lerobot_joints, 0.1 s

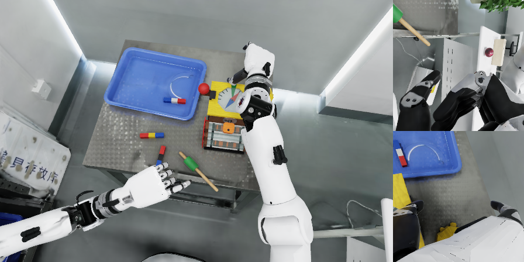R joints -75 -3 35 -54 42 38 28, 723 -65 189, 45 44 -78, 89 -27 36, 94, tips -4 72 216, -2 185 205, -15 117 145, -33 120 143, -51 125 142. L joints -28 50 -51 -126 -57 5 21, 349 16 162, 11 -84 -53, 5 -53 84, 44, tips 86 93 178, 88 166 183, 74 120 126, 90 120 117, 107 125 111. Camera 220 -48 799, 40 9 -91, 21 -98 0
{"right_j1.pos": -75.2, "right_j2.pos": -3.0, "right_j3.pos": 34.8, "right_j4.pos": -53.8, "right_j5.pos": 41.9, "right_j6.pos": 38.3, "right_j7.pos": 28.4, "right_grip.pos": 90, "right_thumb_x.pos": -4.4, "right_thumb_y.pos": 71.8, "right_thumb_z.pos": 215.9, "right_index_x.pos": -2.3, "right_index_y.pos": 185.3, "right_index_z.pos": 205.4, "right_middle_x.pos": -15.4, "right_middle_y.pos": 116.8, "right_middle_z.pos": 145.3, "right_ring_x.pos": -33.1, "right_ring_y.pos": 120.0, "right_ring_z.pos": 143.2, "right_little_x.pos": -50.7, "right_little_y.pos": 124.7, "right_little_z.pos": 142.5, "left_j1.pos": -27.6, "left_j2.pos": 50.3, "left_j3.pos": -50.7, "left_j4.pos": -126.3, "left_j5.pos": -57.3, "left_j6.pos": 5.0, "left_j7.pos": 21.2, "left_grip.pos": 43, "left_thumb_x.pos": 86.4, "left_thumb_y.pos": 92.8, "left_thumb_z.pos": 177.6, "left_index_x.pos": 88.4, "left_index_y.pos": 165.9, "left_index_z.pos": 183.0, "left_middle_x.pos": 74.2, "left_middle_y.pos": 119.9, "left_middle_z.pos": 126.0, "left_ring_x.pos": 89.7, "left_ring_y.pos": 120.5, "left_ring_z.pos": 117.1, "left_little_x.pos": 107.4, "left_little_y.pos": 124.6, "left_little_z.pos": 110.7}

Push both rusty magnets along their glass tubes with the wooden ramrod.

{"right_j1.pos": -73.9, "right_j2.pos": -3.8, "right_j3.pos": 35.3, "right_j4.pos": -56.0, "right_j5.pos": 42.2, "right_j6.pos": 39.5, "right_j7.pos": 30.0, "right_grip.pos": 96, "right_thumb_x.pos": -4.4, "right_thumb_y.pos": 72.7, "right_thumb_z.pos": 216.0, "right_index_x.pos": -2.3, "right_index_y.pos": 184.8, "right_index_z.pos": 205.5, "right_middle_x.pos": -15.4, "right_middle_y.pos": 116.8, "right_middle_z.pos": 145.3, "right_ring_x.pos": -33.1, "right_ring_y.pos": 120.0, "right_ring_z.pos": 143.2, "right_little_x.pos": -50.7, "right_little_y.pos": 124.7, "right_little_z.pos": 142.5, "left_j1.pos": -27.6, "left_j2.pos": 50.3, "left_j3.pos": -50.7, "left_j4.pos": -126.3, "left_j5.pos": -57.3, "left_j6.pos": 5.0, "left_j7.pos": 21.2, "left_grip.pos": 45, "left_thumb_x.pos": 86.4, "left_thumb_y.pos": 92.9, "left_thumb_z.pos": 177.6, "left_index_x.pos": 88.4, "left_index_y.pos": 165.8, "left_index_z.pos": 183.0, "left_middle_x.pos": 74.2, "left_middle_y.pos": 119.9, "left_middle_z.pos": 126.0, "left_ring_x.pos": 89.7, "left_ring_y.pos": 120.5, "left_ring_z.pos": 117.1, "left_little_x.pos": 107.3, "left_little_y.pos": 124.6, "left_little_z.pos": 110.7}
